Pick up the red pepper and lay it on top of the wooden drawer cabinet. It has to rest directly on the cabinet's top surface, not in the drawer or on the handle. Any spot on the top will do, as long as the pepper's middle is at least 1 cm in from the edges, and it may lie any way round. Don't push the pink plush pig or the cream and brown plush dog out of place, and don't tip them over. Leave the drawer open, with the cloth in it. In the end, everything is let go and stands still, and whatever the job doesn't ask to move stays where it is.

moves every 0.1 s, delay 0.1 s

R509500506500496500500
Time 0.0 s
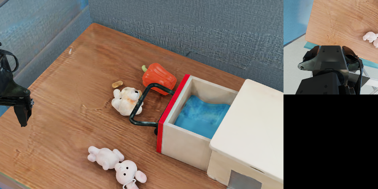C551 R449624340503600494401504513057

R517503510500492500500
R527504516500490501500
R531504519500488501500
R526504515500491500500
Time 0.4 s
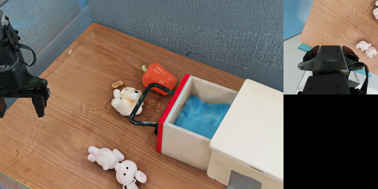C551 R458625347502600496400502496057

R525504514500492500500
R528504516500489501500
R530504517500490501500
R531505517500491500500
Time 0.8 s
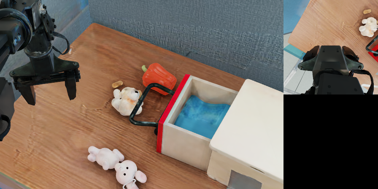C551 R469625354502600498402502480057

R530506518500489500500
R528506516499490501500
R529507516499490501500
R530507518500489501500
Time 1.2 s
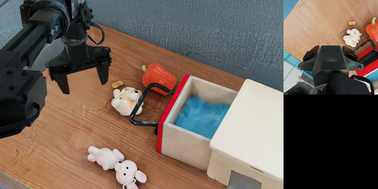C551 R480626361502600499407502462057

R529507517500490501500
R529508516500490501500
R529509518500489501500
R527509517499490501500
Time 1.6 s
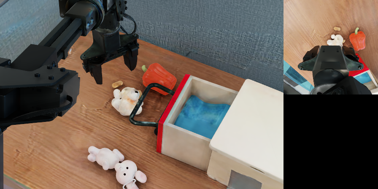C551 R492628369503600500416502446057

R523509514499491501500
R519509511500492501500
R515509509500493502500
R512508507500495502500
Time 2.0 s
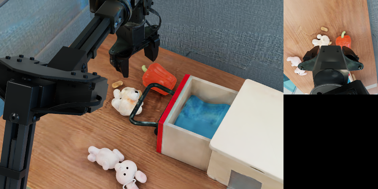C551 R500630374502600501424502435057

R509506505500496501500
R506505503499497501500
R505506503499497501500
R505506503500497501500
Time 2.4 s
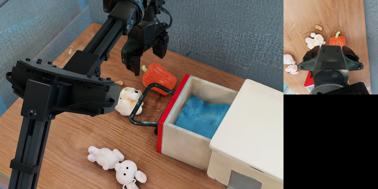C551 R504631376501600501428502430057

R505507502499497501500
R505505503499497501500
R504505503
R502505501
